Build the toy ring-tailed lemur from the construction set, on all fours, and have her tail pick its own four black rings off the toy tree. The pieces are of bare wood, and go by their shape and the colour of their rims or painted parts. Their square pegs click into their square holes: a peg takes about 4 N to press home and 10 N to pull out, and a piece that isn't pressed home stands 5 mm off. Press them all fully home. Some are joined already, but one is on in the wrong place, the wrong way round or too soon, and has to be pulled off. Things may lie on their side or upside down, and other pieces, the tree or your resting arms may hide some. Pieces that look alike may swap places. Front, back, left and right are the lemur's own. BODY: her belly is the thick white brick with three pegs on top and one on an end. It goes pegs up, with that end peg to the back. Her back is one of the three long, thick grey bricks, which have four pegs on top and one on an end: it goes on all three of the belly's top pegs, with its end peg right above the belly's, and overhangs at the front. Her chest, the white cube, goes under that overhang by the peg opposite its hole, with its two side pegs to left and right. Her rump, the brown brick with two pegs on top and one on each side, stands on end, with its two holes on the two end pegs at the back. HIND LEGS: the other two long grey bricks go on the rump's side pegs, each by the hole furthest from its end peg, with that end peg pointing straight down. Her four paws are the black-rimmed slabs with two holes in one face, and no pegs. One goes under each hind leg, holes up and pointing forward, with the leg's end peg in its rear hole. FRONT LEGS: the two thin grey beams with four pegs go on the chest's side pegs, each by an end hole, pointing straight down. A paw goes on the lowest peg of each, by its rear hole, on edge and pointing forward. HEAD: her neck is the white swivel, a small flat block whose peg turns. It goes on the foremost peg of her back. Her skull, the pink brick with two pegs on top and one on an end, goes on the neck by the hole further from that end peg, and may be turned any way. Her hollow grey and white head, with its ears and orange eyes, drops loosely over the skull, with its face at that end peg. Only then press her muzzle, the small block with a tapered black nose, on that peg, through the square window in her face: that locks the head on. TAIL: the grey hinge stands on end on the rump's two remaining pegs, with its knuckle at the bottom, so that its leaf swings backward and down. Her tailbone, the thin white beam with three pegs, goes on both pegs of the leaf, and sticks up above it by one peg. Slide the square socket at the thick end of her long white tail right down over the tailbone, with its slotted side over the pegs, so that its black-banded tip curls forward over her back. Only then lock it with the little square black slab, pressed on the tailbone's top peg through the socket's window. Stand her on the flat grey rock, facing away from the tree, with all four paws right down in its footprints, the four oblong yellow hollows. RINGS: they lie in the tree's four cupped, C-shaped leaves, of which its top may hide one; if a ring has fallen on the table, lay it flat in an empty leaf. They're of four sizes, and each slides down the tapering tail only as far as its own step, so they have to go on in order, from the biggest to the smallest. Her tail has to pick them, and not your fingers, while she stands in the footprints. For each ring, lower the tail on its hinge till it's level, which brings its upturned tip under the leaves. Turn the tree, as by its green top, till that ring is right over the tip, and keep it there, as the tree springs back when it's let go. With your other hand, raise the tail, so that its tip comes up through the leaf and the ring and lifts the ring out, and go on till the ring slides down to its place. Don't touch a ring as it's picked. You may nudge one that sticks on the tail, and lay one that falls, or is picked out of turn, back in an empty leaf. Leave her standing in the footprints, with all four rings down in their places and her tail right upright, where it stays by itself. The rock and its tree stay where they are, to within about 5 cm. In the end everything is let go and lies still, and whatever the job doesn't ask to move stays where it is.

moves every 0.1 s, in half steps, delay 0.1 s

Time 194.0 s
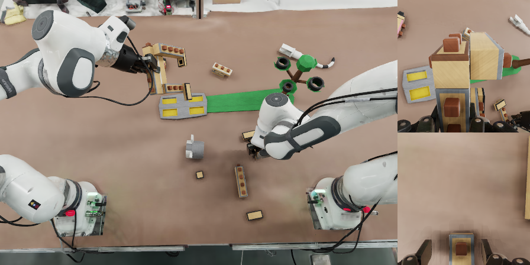C570 R568758314506597475403500476062e621598296 L463673365550583524587451489031e366595252

R490504497
R490504497
R490504497
R490504497
R492504496
R493504498
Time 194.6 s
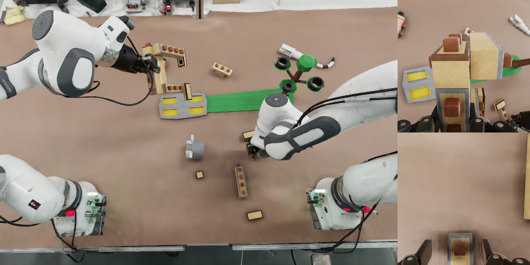C570 R567759314506597475403500476062e621598296 L463673365550583524587451489031e366595252

R496502499
hold
hold
hold
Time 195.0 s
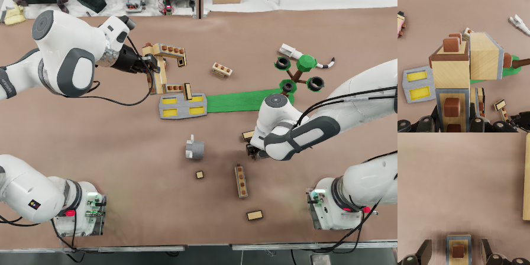C570 R567759314506597475403500477062e621598297 L463673365550583524587451489031e366595252

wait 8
R498500501500500500460
R500500500499500498460
R500500500499500498460
R499500498499500498460
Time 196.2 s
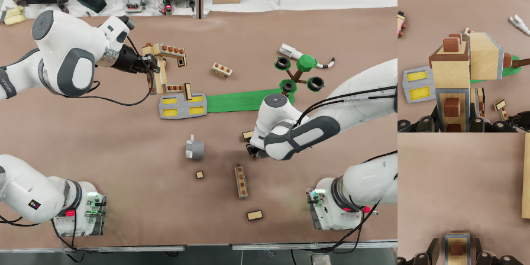C570 R567759314506597475403500477037e621598297 L463673365550583524587451489031e366595252

R501500497500500500469
R501500497500500500469
R501500497500500500469
hold
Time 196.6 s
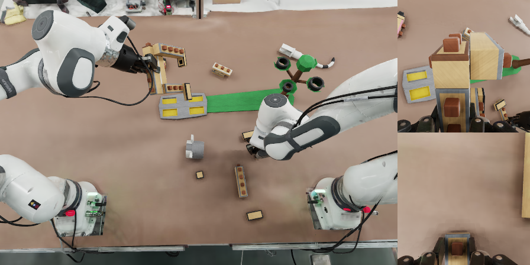C570 R567759314506597475403500477031e621598297 L463673365550583524587451489031e365595252

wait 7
R501498497 L502500499502502499490
R501494497 L505500496502504499490
R501478497 L515498482510516503490
R501460497 L527496469515528505490
R501428502500502500490 L544494446527546509490
R507398514502504499490 L557492428535558513490
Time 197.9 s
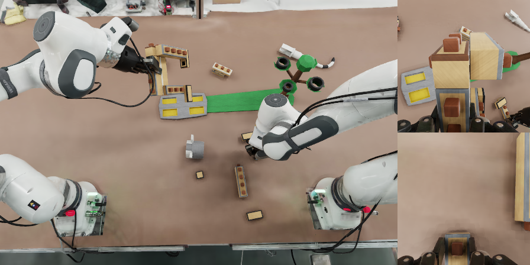C570 R565758312504596472402498479031e620597294 L466673363550583523586454479031e365595252

R503370526501520502490 L562492413542568515490
R498354530502532506490 L563492405544574516490
R485344529496550512490 L561492403549576518490
R473340525492562518490e543506331 L557492407551576518490
